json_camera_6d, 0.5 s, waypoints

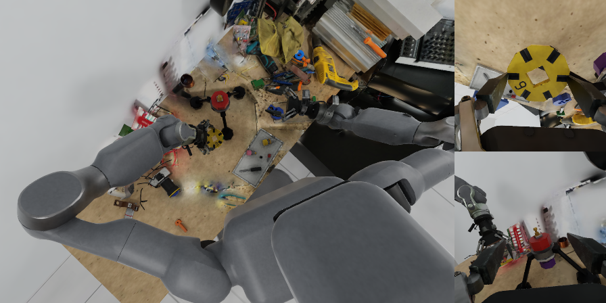R 153 -194 897, -98 -20 -6, 16 -92 36, 88. L -55 -55 992, 41 3 91, -1 -100 3, 81. Camera 1094, 0 -12 -99
{"right": {"position": [0.153, -0.194, 0.897], "rotation": [0.122, -0.341, -0.932, 0.165, -0.919, 0.358], "gripper": 0.088}, "left": {"position": [-0.055, -0.055, 0.992], "rotation": [-0.912, 0.021, 0.410, -0.007, -0.999, 0.034], "gripper": 0.081}}

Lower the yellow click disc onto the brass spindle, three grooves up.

{"right": {"position": [0.192, -0.174, 0.866], "rotation": [0.545, -0.595, -0.591, 0.067, -0.672, 0.738], "gripper": 0.088}, "left": {"position": [0.051, -0.108, 0.884], "rotation": [-0.534, 0.129, 0.836, -0.221, -0.975, 0.009], "gripper": 0.040}}
